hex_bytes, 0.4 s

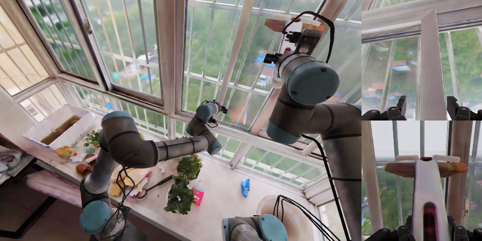R 369 233 520, 37 24 90, 92 0 -39, 51. L 281 667 747, 50 50 71, -82 0 57, 64. Camera 1431, 2 74 67, 100 -3 0

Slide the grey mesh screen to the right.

800800800800800800E127E46D4833800800800474
